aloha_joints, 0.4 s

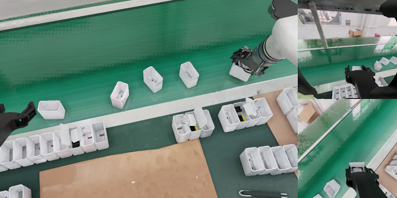R joints 73 70 -118 -23 -109 -74 227, 573 -384 66, 41 -12 -90, -69 -69 -22, 58. L joints -48 -102 63 112 153 102 -190, 524 213 161, 81 -15 -57, -17 -99 2, 62. Camera 185 -12 706, 47 -11 -87, -23 -97 0
[-0.845, -1.789, 1.100, 1.960, 2.663, 1.788, -3.319, 1.00, 1.276, 1.220, -2.056, -0.409, -1.899, -1.293, 3.958, 0.94]

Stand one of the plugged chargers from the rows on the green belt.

[-0.845, -1.789, 1.100, 1.960, 2.663, 1.788, -3.319, 1.00, 1.274, 1.221, -2.026, -0.346, -1.862, -1.279, 3.895, 0.29]
